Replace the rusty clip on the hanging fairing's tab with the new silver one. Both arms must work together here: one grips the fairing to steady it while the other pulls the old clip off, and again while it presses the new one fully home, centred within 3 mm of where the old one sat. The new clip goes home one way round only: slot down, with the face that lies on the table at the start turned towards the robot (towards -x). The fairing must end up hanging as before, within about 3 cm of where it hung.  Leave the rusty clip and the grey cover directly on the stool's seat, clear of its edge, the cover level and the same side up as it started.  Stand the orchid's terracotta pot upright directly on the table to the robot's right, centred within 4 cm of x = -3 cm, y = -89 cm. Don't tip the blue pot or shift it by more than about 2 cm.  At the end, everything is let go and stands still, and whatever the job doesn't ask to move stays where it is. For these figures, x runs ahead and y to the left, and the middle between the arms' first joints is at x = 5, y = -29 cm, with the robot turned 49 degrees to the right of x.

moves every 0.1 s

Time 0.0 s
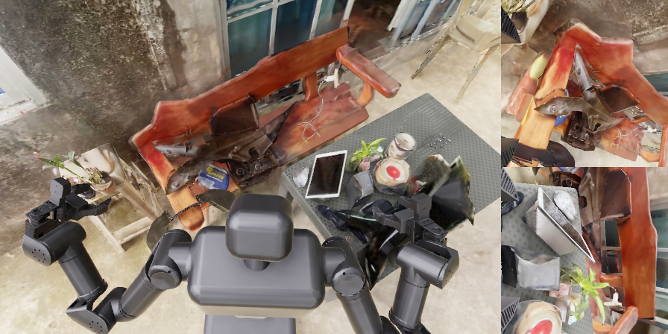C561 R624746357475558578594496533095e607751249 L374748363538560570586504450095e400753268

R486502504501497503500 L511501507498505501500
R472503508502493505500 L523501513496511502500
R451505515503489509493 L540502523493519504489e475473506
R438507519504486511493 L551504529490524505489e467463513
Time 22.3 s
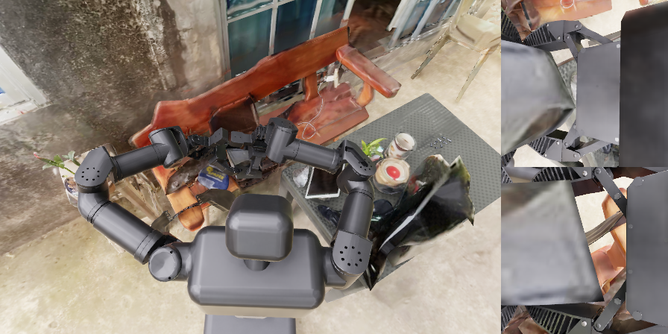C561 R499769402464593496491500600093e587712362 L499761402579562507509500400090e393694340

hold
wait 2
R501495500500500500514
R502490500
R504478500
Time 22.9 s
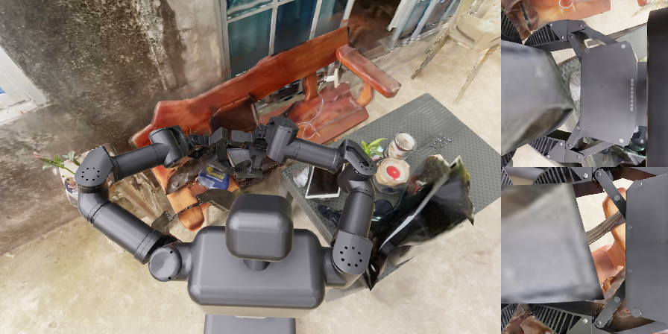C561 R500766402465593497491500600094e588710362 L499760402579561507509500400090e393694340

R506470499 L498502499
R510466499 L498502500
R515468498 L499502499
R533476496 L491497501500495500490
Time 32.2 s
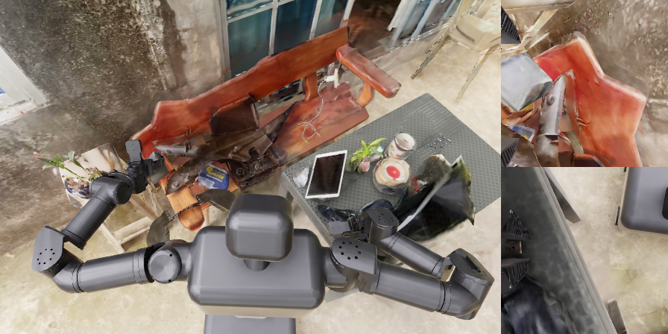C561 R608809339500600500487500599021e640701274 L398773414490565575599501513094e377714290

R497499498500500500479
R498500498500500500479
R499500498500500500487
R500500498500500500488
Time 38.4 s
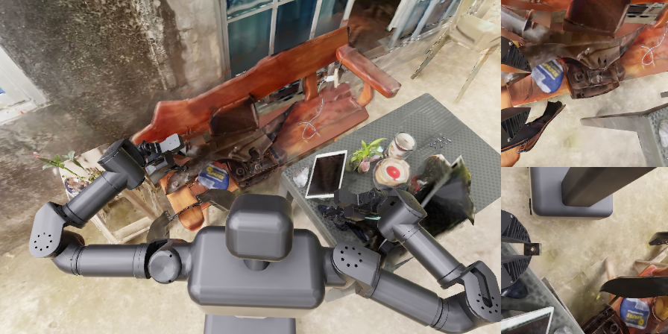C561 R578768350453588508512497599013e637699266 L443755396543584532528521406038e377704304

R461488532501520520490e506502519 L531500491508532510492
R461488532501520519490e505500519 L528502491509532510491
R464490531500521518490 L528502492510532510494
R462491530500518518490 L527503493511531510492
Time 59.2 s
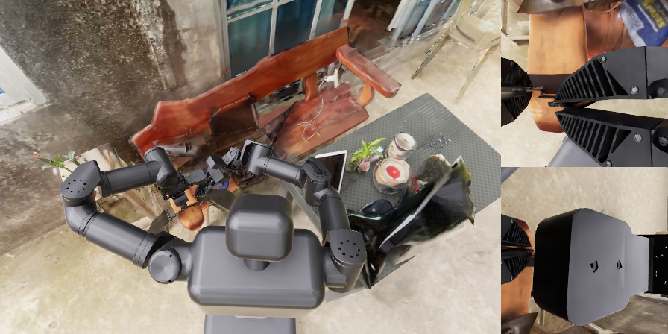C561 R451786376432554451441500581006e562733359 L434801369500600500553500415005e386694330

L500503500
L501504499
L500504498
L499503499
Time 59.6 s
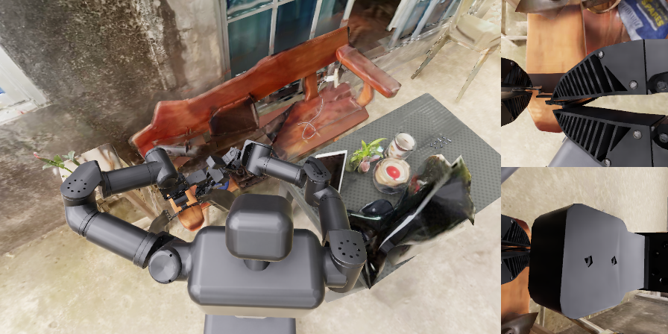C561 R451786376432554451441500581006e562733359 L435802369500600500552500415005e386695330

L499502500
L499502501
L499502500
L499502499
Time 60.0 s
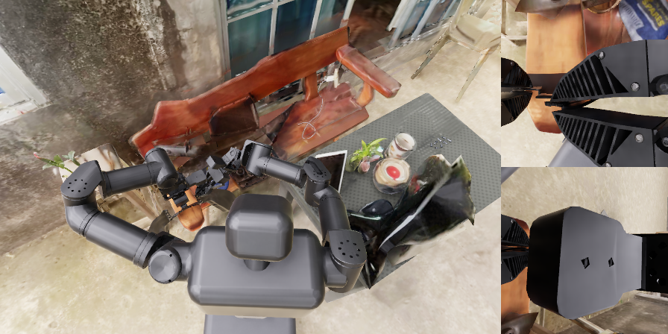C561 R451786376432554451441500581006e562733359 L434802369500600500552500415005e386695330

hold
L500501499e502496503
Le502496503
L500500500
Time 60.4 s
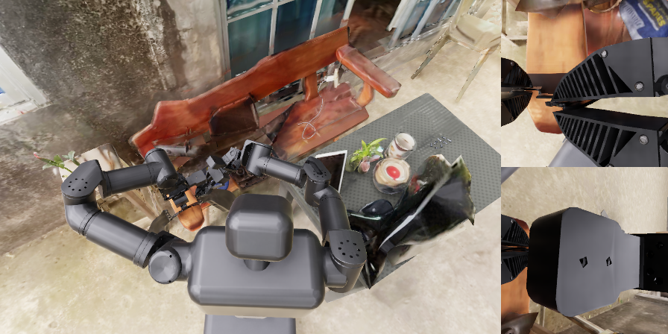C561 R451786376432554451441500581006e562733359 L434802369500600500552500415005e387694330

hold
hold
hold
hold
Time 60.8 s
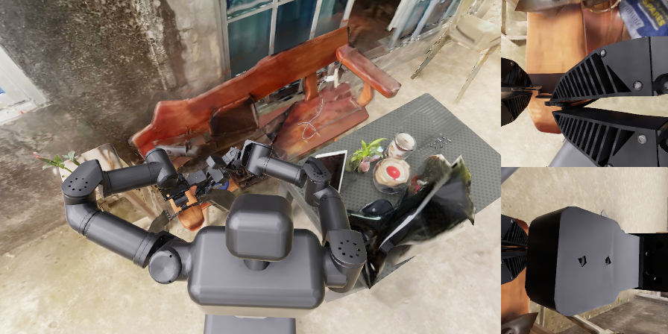C561 R451786376432554451441500581006e562733359 L434802369500600500552500415005e387694331

hold
hold
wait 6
L500497500
L499493501500501500496
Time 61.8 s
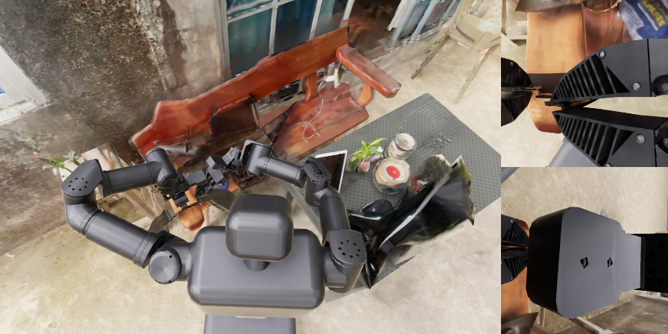C561 R451786376432554451441500581006e562733359 L434802369500600500552500415005e387693331

L499495501
L500498501
hold
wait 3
L499500501
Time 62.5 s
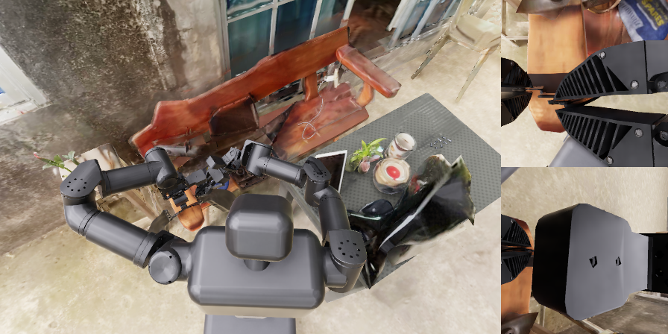C561 R451786376432554451441500581006e562733359 L434801369500600500552500414005e387693330

L499502501
L500503500
L500504500
L499503500
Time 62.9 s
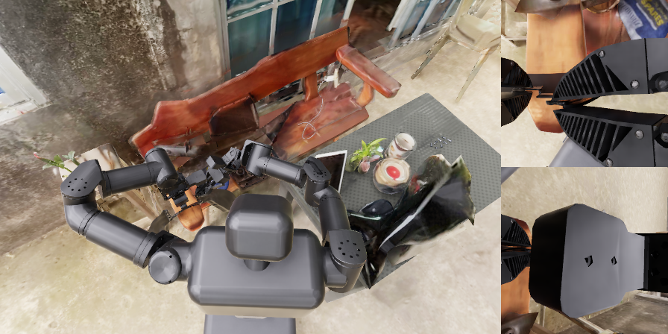C561 R451786376432554451441500581006e562733359 L434802369500600500551500414005e387693330

L499502500
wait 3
L499502500
L499502501
hold
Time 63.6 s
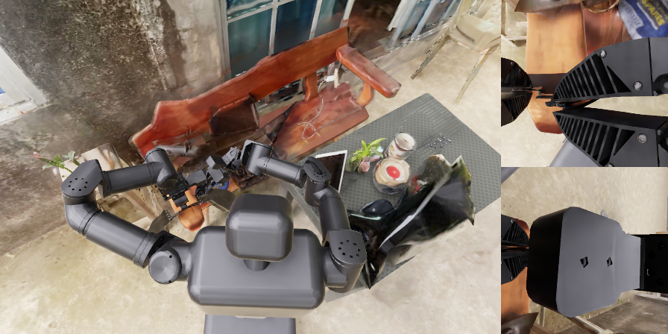C561 R451786376432554451441500581006e562733359 L434802369500600500552500414005e387693330

hold
L500501500
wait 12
L500496500
L500493500500498500496
L501494500
L501497501
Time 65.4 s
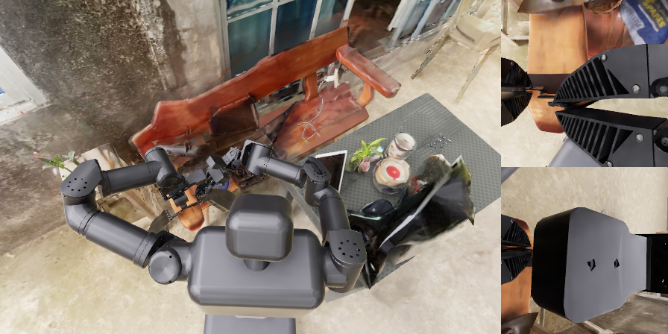C561 R451786376432554451441500581006e562733359 L434801369500600500553500415005e387693330

hold
hold
L500500500500501500496
L500501500499502500496
L501502500
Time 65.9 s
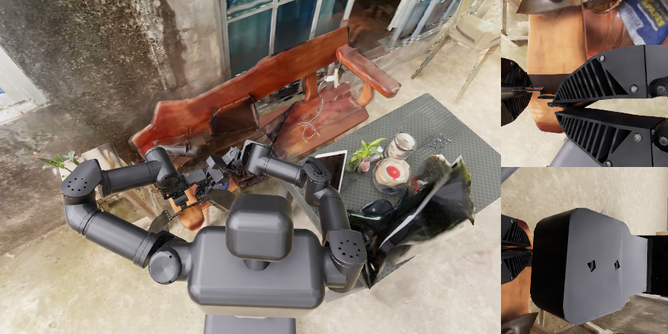C561 R451786376432554451441500581006e562733359 L434801369500600500552500414005e387693330

L500503500
L500503499
L500503499
L500502499
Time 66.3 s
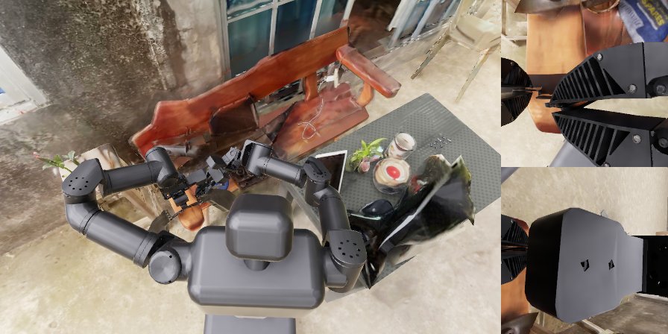C561 R451786376432554451441500581006e562733359 L434802369500600500552500414005e387693331

L499502500
L499502499
L500502498
L501502498
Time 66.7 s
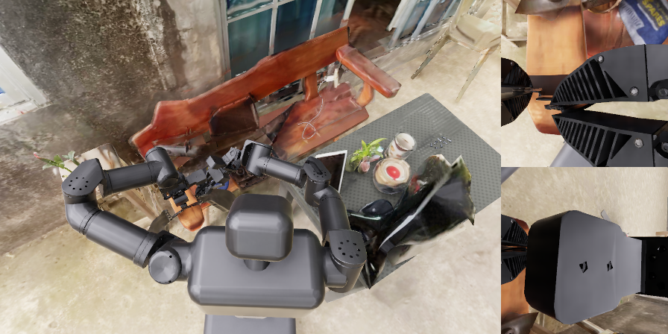C561 R451786376432554451441500581006e562733359 L434802369500600500552500414005e387693331

L501502498
L501501498
L500501499
hold
hold
hold
hold
L500500500
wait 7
L500498499500499500496
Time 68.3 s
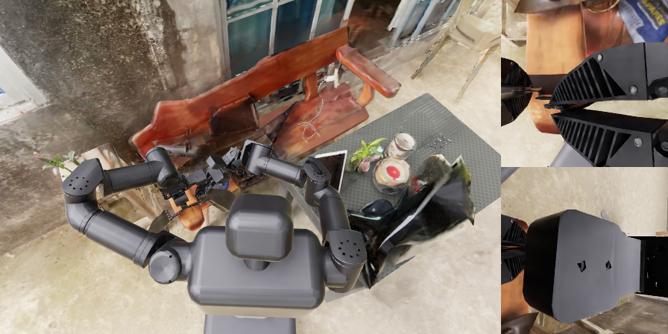C561 R451786376432554451441500581006e562733359 L434802369500600500552500414005e387693331

L500495498
L499496500
L500497502
L500498502
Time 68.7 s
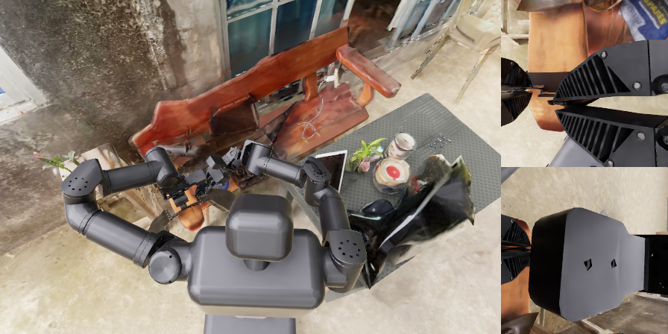C561 R451786376432554451441500581006e562733359 L434801368500600499552499415005e387693331

L500498502
L500498502
L500498502
L500498501
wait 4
L500501501
L500502501501501500496
L500503501
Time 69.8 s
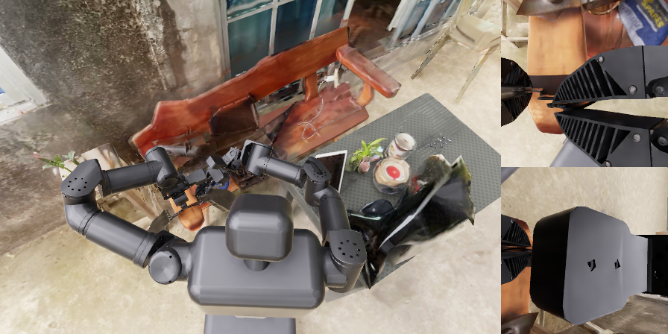C561 R451786376432554451441500581006e562733359 L434801369500600501552501414005e387693330

L500504499
L500504499
L500503499
L499502499
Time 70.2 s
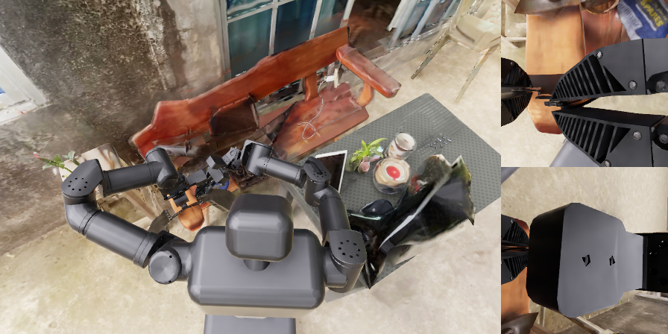C561 R451786376432554451441500581006e562733359 L434802369500600501551501414005e387693331

L499502499
L499502499
hold
L499501501
L499501501
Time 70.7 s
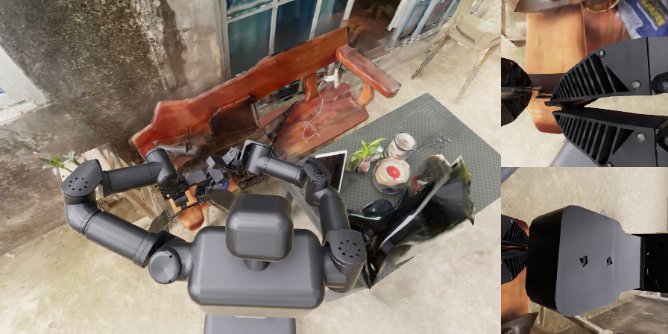C561 R451786376432554451441500581006e562733359 L434802369500600500551500414005e387693331

L500501501
L500501500
hold
hold
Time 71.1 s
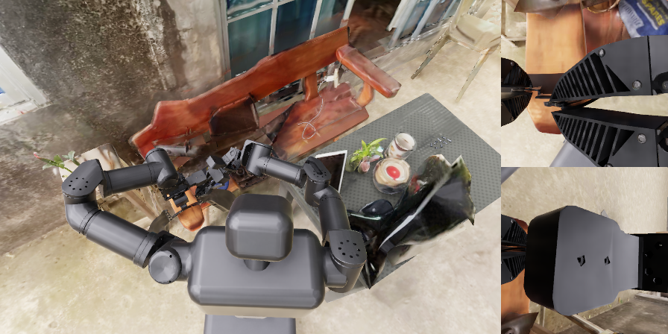C561 R451786376432554451441500581006e562733359 L434803369500600500551500414005e387694331

hold
L500501500
L500500500
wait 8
L500501500
hold
hold
hold
L500504500
L500505500
L500503499
L500502499
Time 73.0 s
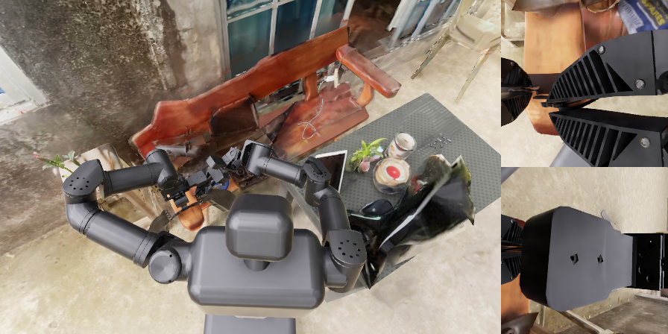C561 R451786376432554451442500581006e562733359 L434804369500600501551501414005e387694331

L500502500
L500503499
L500503499
L500503499
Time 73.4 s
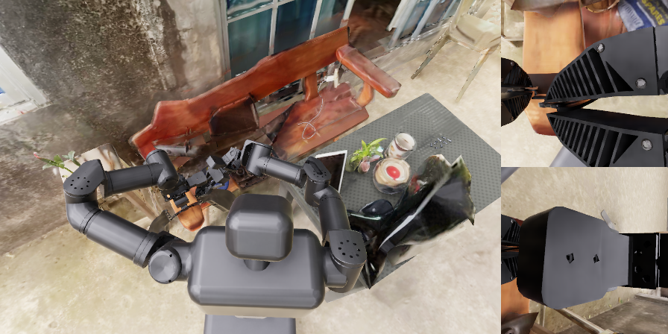C561 R451786376432554451442500581006e562733359 L434804369500600501551501414005e387694331

L500502499
L500502499
L500502499
L500502499
L500502499
L500503499
L500500500
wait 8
L499502500
L499504500
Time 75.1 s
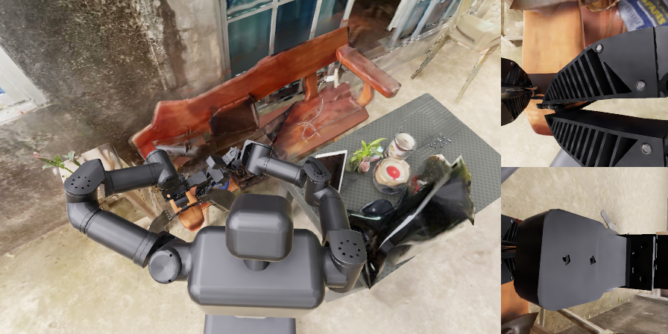C561 R451786376432554451441500581006e562733359 L434805369500600500551500414005e387694332

L499505499
L499506499
L499505499
L499505499
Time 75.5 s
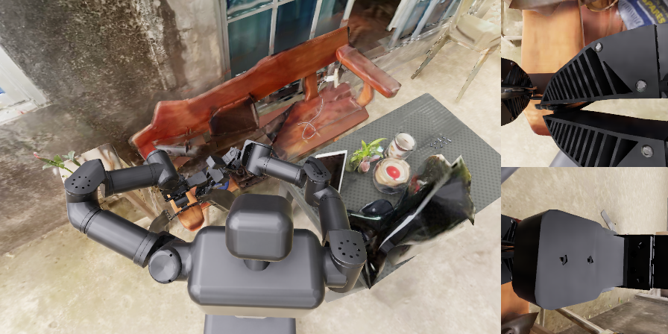C561 R451786376432554451441500581006e562733359 L434805369500600500551500414005e387694332

L499505499
L499505500
L499505500
L500504500
L500504500
L500503500
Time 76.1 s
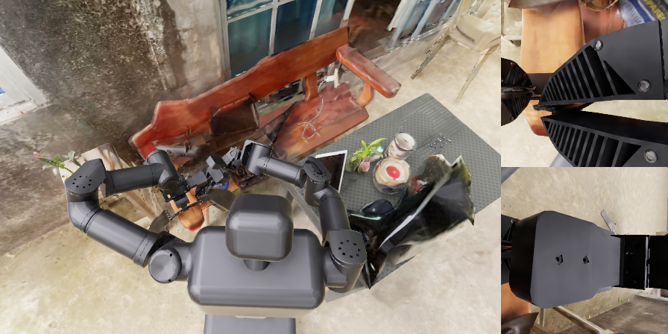C561 R451786376432554451441500581006e562733359 L434806369500600500551500414005e388695332

L500504500
L500504500
L500505500
L500500500
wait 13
L500499500
hold
hold
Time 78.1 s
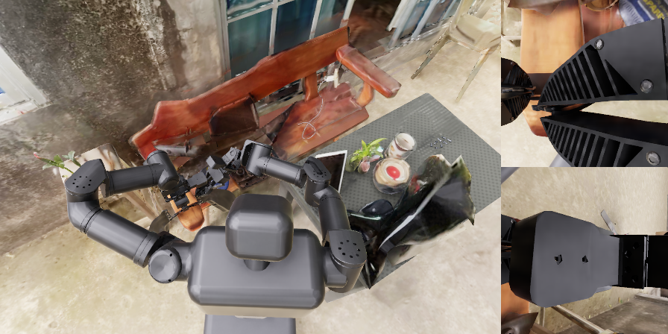C561 R451786376432554451442500581006e562733359 L434806369500600501551500414005e388695332

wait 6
L500501500
L500501500500500500514
L500501500500500500508
L500501500500500500505
hold
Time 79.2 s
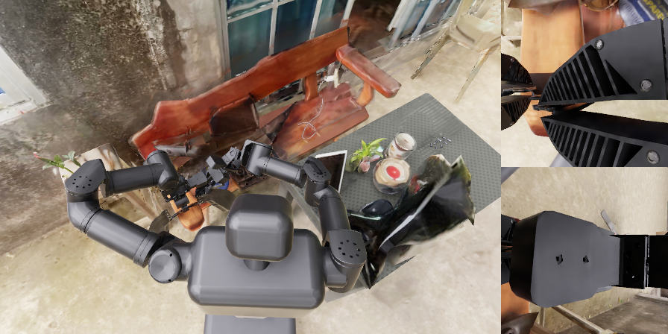C561 R451786376432554451441500581006e562733359 L434806369500600500551500414012e387695332

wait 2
R500500500500500500514 L500494501500500500505
L500487500500500500505
R500500500500500500513 L500474501501500498505
R500500500500500500507 L499466502502499496500
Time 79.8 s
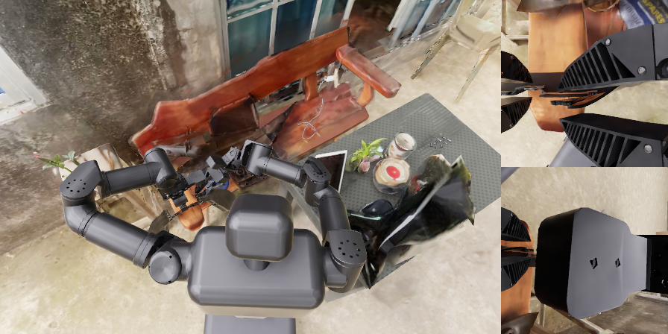C561 R451786376432554451441500581018e562732359 L434800369502600500552499415016e385694327

R504496503500500500516 L494454507506497491500
R509493506500500500515 L490446509509497487500
R520484515500501499519 L480450515508494489500
R529477520501502499513 L472457518505493492500
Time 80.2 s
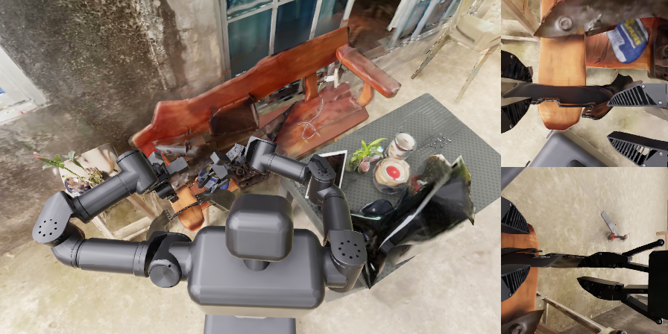C561 R457782380432555451442501582036e568730360 L426780373516598508557498418017e378703307

R539476524502509496508 L460466521502492494500
R544480521502514492500e552485499 L454474521501491495500
R549481519504518488500e555483494 L448484514504490494500
R550481517504522487500 L446491506508491493500
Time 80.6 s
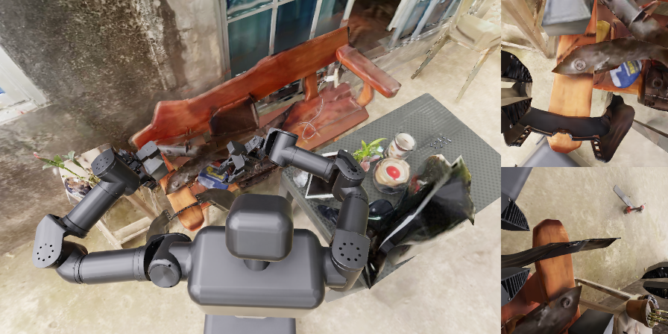C561 R477776390431566471465505594041e587722359 L406770381522596516566497425017e377714295

R552480517504522487494 L445500495513491490500
R553482517505522487494 L443502491518492489500
R551483517502523487492 L441507484520492487500
R549483516499523487494 L440508483522492487500
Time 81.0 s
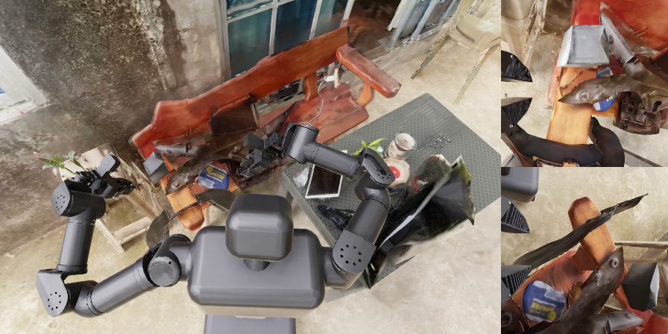C561 R500770398441580496501507600035e602714355 L383771377535583543573505432017e384731273

R547484517496523488493e507495497 L443511490518493489500
R545484517494524489495e500499500 L448512500514494492500e513525502
R542487514490526490493 L465511509508497496500e502514515
R541486516488527491495 L479512514502499498500
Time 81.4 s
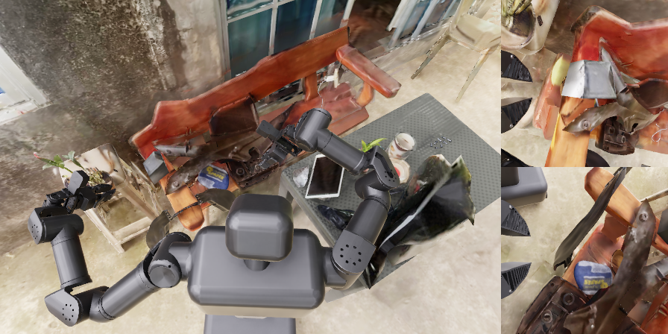C561 R519764404456590504539515591028e602710356 L365776378539572558577509437017e389740270

R540487516485527493494 L491504511
R541487518484528493500 L498501503
R545490519484529491494
R546491519484530490495
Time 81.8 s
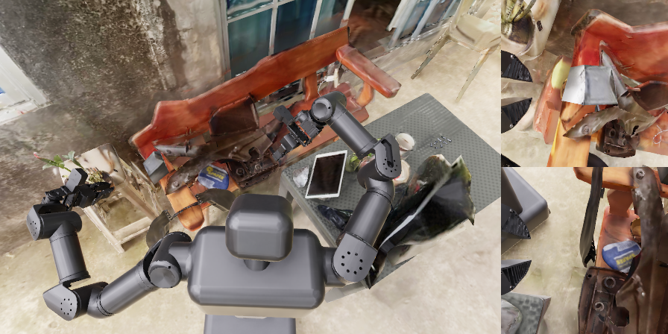C561 R534759408465594497572529563022e598696358 L363776379539572558577509437017e388739273

R539493516488524492495
R531496513491517493500
R516499506495508496500e489482501
R507499504499503498500
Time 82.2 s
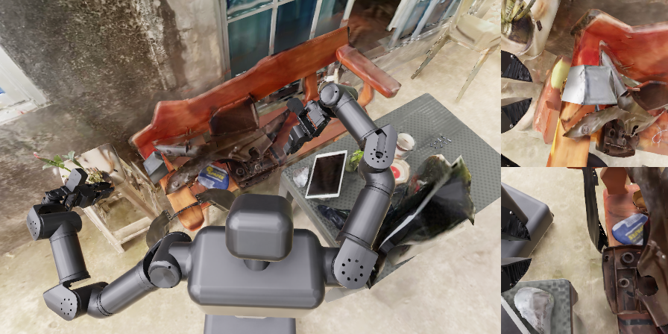C561 R544758412471595493585530543019e593686358 L363776379539571558577509437017e388739273

R502501501
hold
hold
hold
L494504505
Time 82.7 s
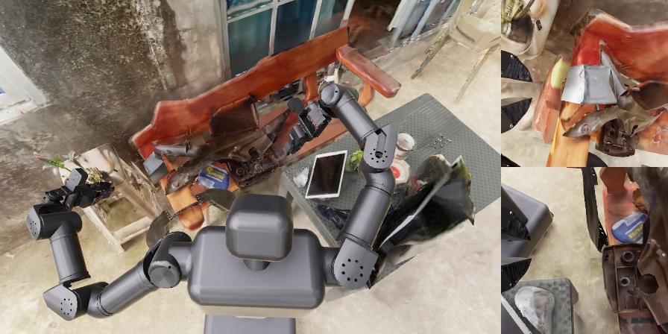C561 R544758412471595493585530543019e593686358 L363777380539571558577509437017e388739274

L489508509
L479515515
L473519519500500500500
L478520514
